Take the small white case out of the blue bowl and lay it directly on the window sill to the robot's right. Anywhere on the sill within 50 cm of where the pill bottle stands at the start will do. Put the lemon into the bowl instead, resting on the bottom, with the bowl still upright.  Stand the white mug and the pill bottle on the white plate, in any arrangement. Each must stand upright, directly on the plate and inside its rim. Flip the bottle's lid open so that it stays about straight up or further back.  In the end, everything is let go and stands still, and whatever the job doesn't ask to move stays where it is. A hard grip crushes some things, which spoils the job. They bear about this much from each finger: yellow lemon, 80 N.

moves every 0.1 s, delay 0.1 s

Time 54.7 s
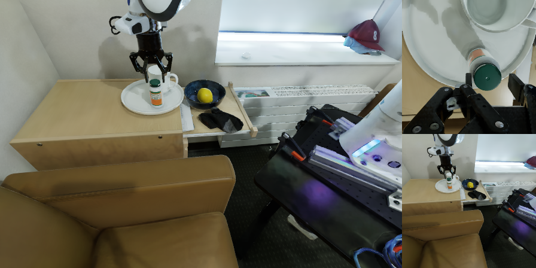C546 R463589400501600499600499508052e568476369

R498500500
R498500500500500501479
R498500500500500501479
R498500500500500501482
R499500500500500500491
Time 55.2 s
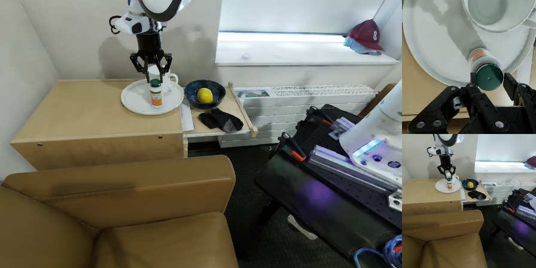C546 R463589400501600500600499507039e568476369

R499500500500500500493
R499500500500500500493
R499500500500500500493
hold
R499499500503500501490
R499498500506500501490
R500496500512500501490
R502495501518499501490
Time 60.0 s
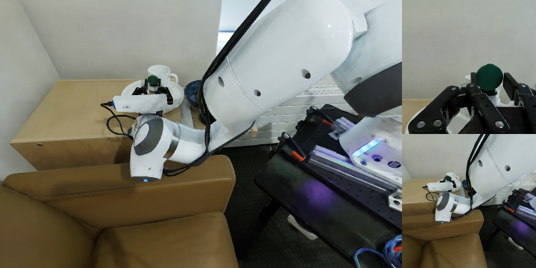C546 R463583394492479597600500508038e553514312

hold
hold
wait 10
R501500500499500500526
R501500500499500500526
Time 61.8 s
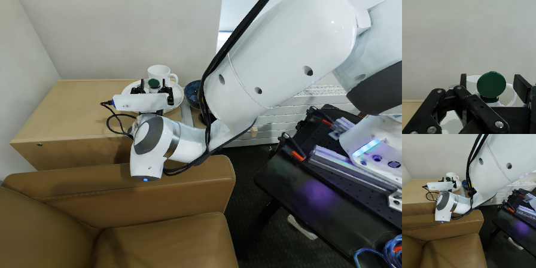C546 R463582394492479597600500508064e553513312

R503496474500500500506
R505487466
R506481464
R507479466
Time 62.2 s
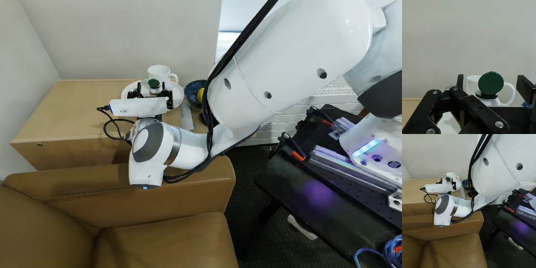C546 R462581387491478597600500510072e554512309

R508485479498503500500
R508493491498503500500
R507499500498503500500
R507502504
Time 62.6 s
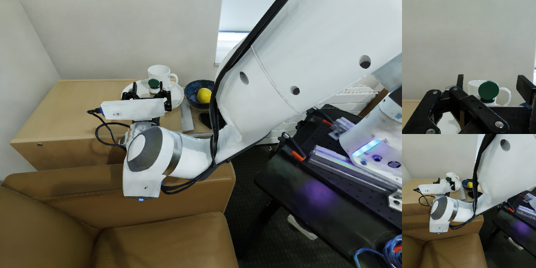C546 R462575378490479597599499510072e556508305

R506504504
R505504503
R503503503
R501501502
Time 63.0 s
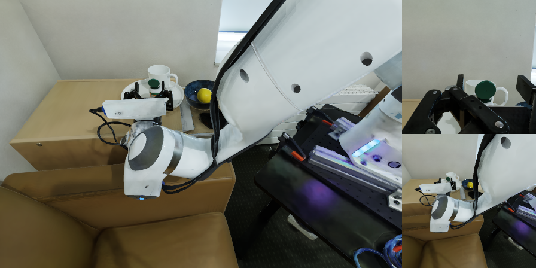C546 R464576379491479597600499509072e556507305

hold
hold
hold
hold
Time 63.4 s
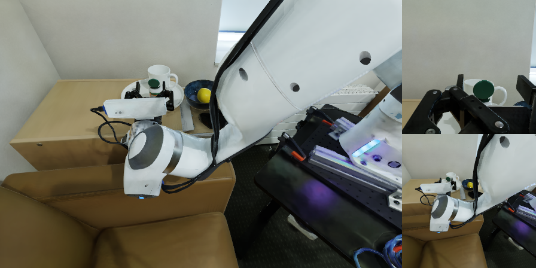C546 R464576380492480598600499508072e556507305

hold
hold
hold
hold
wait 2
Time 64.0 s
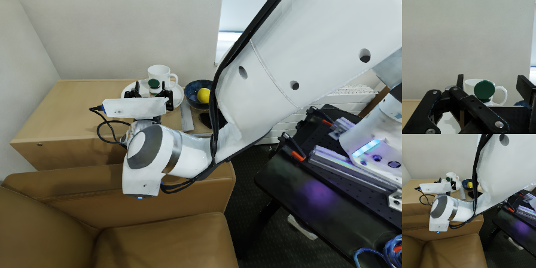C546 R464576380493480598600500508072e556507305

hold
hold
hold
hold
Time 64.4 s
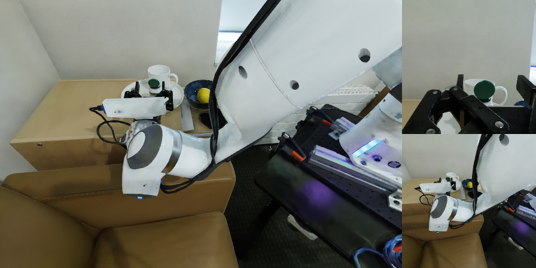C546 R464576380493480598600500508072e556507305

hold
hold
hold
hold
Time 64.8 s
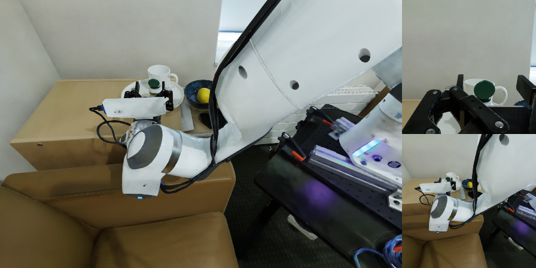C546 R464576380493480598600500508072e556507305

hold
hold
hold
hold
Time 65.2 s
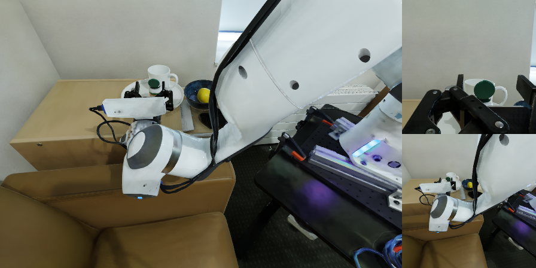C546 R464576380493480598600500508072e556507305

done
